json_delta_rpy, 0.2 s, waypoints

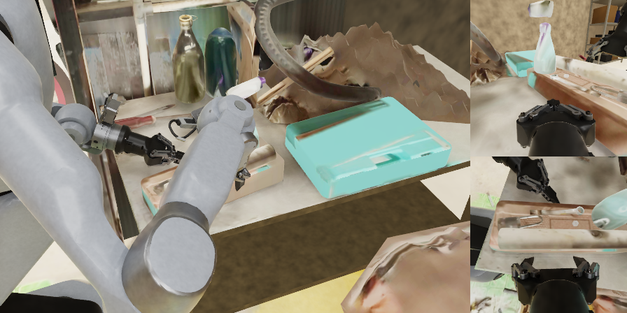R 376 -82 44, 10 37 -92, 98 12 16, 90. L 377 66 33, 83 -46 -33, -48 -87 0, 0. Camera 85 -838 807, 31 72 -62, 92 -40 0

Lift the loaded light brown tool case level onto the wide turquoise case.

{"right": {"position": {"x": -0.3, "y": 4.6, "z": -7.9}, "rotation": {"roll": 0.0, "pitch": 0.1, "yaw": 0.1}}, "left": {"position": {"x": 3.0, "y": -2.8, "z": -2.1}, "rotation": {"roll": 0.1, "pitch": 0.1, "yaw": 0.0}}}
